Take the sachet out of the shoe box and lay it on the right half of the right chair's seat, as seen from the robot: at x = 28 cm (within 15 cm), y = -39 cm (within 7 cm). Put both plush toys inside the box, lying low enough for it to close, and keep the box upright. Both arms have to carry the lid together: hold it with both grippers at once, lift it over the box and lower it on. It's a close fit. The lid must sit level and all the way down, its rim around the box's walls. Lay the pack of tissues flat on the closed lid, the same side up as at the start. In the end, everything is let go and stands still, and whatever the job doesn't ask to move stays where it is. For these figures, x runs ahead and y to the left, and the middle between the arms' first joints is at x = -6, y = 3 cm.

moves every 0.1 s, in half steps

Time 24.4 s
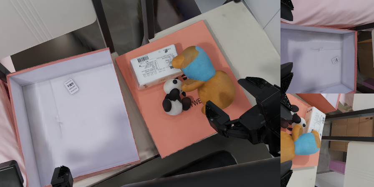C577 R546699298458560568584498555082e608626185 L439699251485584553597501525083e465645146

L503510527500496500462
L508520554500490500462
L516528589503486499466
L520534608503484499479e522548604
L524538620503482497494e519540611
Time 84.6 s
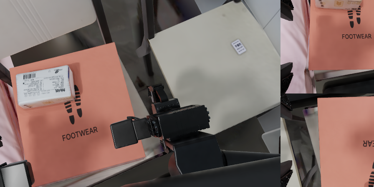C577 R509717284488598518478479595082e585657244 L421702256506597525520524405083e392588178

hold
hold
hold
hold
hold
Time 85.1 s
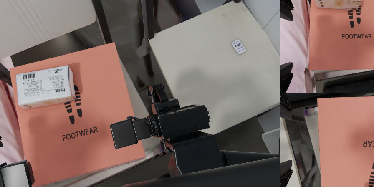C577 R509717283488598518478479595082e585657244 L421702256506597525520524405083e392588178

hold
hold
hold
hold
hold
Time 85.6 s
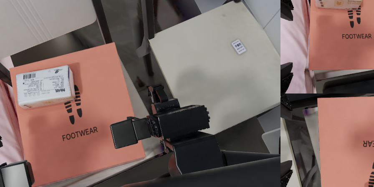C577 R509717283488598518478479595082e585657244 L421702256506597525520524405083e392588178

hold
hold
hold
hold
hold
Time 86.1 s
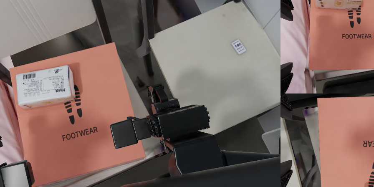C577 R509717283488598518478479595082e585657244 L421702256506597525520524405083e392588178

done
